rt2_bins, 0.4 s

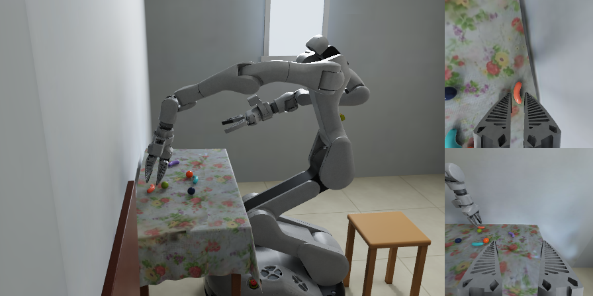R 358 -258 172, 93 0 -36, 1 -100 1, 119. L 700 78 49, 26 0 -96, 95 -18 26, 35. Camera 573 1787 811, -9 -93 -34, -100 10 0

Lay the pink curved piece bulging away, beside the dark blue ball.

0 128 128 128 128 128 128 2 131 128 119 128 128 128 178
